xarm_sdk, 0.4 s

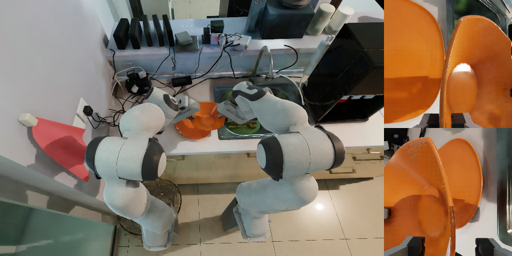R 441 -149 157, 6 70 -71, -7 -71 -71, 45. L 459 22 162, -6 -67 -74, -7 -74 67, 8. Camera -143 48 1095, 50 -2 -87, -9 -100 -2
right.set_servo_cartesian([441.0, -149.5, 156.8, -135.1, 0.5, -5.1])
right.set_gripper_position(488)
left.set_servo_cartesian([459.0, 22.1, 162.2, 137.9, -0.1, -5.0])
left.set_gripper_position(83)

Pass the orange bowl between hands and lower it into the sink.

right.set_servo_cartesian([446.1, -148.2, 155.9, -134.9, 0.4, -5.1])
right.set_gripper_position(487)
left.set_servo_cartesian([462.5, 22.6, 159.1, 138.2, -0.2, -4.9])
left.set_gripper_position(0)
